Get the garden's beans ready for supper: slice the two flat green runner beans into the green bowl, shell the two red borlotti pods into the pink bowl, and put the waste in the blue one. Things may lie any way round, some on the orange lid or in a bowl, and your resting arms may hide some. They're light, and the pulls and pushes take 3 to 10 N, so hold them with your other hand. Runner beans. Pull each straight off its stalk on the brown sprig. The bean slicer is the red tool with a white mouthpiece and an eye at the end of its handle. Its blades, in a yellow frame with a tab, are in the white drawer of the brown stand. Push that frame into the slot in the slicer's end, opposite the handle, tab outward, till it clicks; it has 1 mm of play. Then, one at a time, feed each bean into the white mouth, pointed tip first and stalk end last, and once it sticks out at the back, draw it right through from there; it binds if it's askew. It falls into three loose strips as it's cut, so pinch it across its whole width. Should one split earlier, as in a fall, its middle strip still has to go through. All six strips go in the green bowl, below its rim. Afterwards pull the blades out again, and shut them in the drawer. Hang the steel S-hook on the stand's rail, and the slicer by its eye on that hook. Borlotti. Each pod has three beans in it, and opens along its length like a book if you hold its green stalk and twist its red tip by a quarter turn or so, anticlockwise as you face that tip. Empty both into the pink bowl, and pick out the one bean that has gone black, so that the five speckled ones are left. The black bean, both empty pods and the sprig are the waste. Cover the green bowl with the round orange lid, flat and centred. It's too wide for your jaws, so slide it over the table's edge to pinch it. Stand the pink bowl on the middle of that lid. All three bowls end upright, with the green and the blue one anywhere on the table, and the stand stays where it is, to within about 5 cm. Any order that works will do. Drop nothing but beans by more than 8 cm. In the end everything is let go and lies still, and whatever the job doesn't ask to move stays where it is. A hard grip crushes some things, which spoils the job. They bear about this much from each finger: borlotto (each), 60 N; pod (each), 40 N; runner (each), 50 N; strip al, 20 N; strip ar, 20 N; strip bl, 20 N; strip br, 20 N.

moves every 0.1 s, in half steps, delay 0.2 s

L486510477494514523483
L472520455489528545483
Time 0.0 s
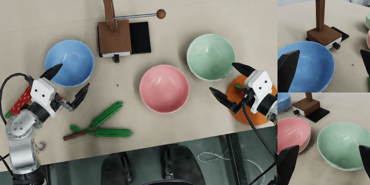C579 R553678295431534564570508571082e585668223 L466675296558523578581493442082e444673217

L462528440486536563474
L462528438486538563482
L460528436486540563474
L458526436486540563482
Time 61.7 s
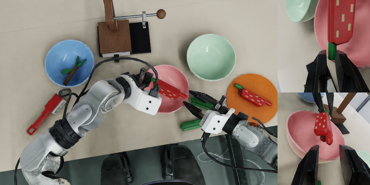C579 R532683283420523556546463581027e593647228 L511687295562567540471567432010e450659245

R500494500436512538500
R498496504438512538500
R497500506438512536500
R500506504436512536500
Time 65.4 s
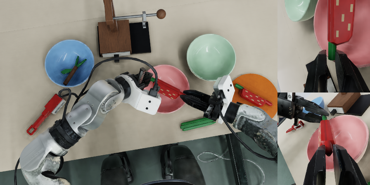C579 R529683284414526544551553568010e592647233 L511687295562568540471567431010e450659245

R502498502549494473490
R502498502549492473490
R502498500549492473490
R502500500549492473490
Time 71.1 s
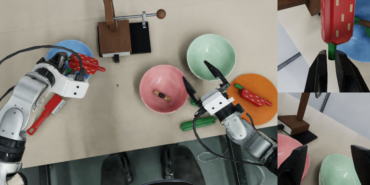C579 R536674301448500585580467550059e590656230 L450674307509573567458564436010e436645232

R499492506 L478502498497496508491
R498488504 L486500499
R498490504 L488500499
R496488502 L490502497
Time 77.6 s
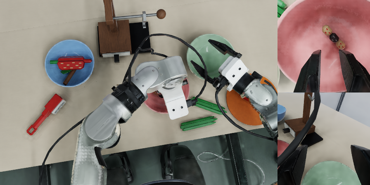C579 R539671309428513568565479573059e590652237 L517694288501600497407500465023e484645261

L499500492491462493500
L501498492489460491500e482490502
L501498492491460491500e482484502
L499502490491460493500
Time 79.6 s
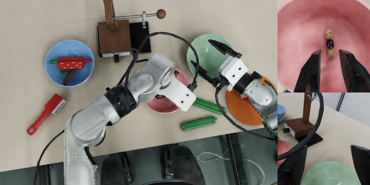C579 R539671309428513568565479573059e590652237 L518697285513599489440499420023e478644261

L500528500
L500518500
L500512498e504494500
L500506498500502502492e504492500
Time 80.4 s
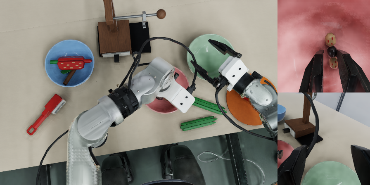C579 R539671309428513568565479573059e590652237 L518702285513599490439500420012e479646261

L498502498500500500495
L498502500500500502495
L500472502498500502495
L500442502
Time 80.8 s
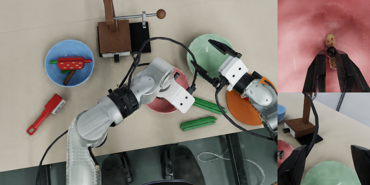C579 R539671309428513568565479573059e590652237 L518702285513599490439500421012e479645261

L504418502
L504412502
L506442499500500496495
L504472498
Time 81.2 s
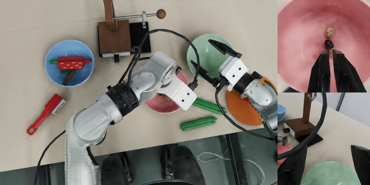C579 R539671309428513568565479573059e590652237 L517691286511599490439499421003e479641262

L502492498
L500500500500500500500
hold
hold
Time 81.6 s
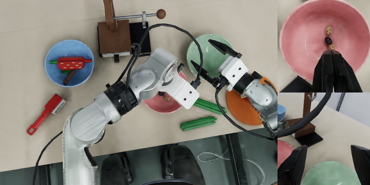C579 R539671309428513568565479573059e590652237 L518688286512599490439499421000e478638262

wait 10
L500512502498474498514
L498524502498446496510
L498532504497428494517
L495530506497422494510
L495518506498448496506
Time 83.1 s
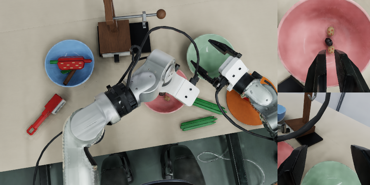C579 R539671309428513568565479573059e590652237 L518692286516598492460499408014e478640262

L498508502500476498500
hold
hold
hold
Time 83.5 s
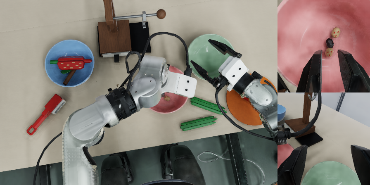C579 R539671309428513568565479573059e590652237 L518694286519598495481499402020e477642261

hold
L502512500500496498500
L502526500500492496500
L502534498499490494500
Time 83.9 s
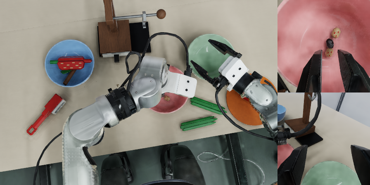C579 R539671309428513568565479573059e590652237 L518694286519598495482499402020e477643261

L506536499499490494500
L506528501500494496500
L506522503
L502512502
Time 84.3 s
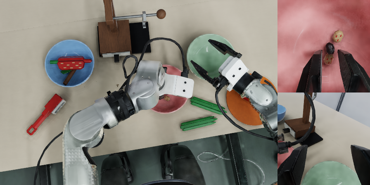C579 R539671309428513568565479573059e590652237 L519701286523597495488498401020e477647261

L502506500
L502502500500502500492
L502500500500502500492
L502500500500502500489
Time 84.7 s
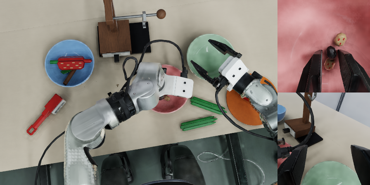C579 R539671309428513568565479573059e590652237 L519702286523597496489498401017e477648261

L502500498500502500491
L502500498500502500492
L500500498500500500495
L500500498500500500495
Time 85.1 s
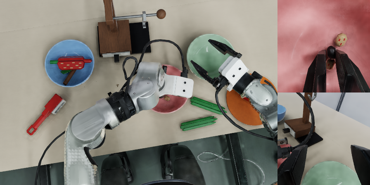C579 R539671309428513568565479573059e590652237 L519702286523597496489499401011e477648261

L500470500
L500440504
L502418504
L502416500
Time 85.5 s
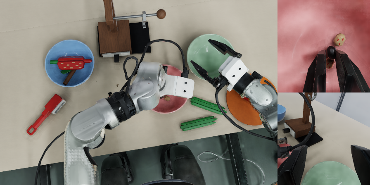C579 R539671309428513568565479573059e590652237 L519698286523597496488499401011e477645261

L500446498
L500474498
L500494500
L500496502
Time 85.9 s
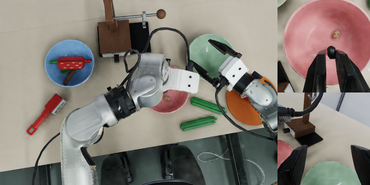C579 R539671309428513568565479573059e590652237 L520688286523597496488499401011e477639262

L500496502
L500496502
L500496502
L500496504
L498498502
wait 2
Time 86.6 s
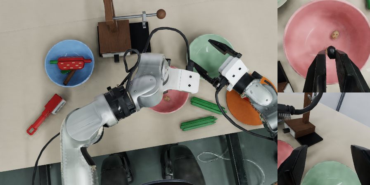C579 R539671309428513568565479573059e590652237 L520687287523597496488499401011e477639262

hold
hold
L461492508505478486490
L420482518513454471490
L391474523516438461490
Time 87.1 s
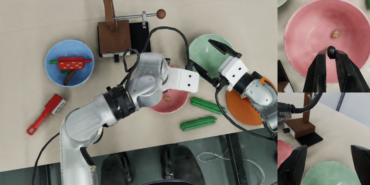C579 R539671309428513568565479573059e590652237 L518687287526597497491499400011e471640260

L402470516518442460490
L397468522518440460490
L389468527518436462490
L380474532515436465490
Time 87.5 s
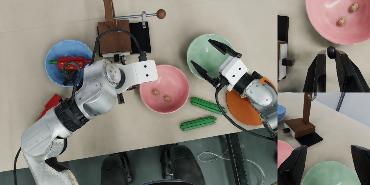C579 R539671309428513568565479573059e590652237 L496685292542589519533505406011e452645252

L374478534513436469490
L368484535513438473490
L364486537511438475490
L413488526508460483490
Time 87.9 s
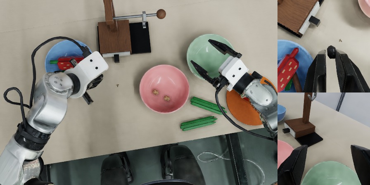C579 R539671309428513568565479573059e590652237 L474683297544580542568501427011e441649240

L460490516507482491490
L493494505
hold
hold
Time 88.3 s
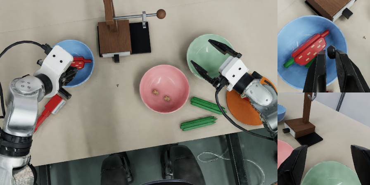C579 R539671309428513568565479573059e590652237 L464682300541575552580498440011e439650235

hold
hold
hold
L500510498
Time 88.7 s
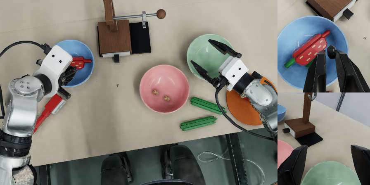C579 R539671309428513568565479573059e590652237 L463682300541575552580498440011e439650235

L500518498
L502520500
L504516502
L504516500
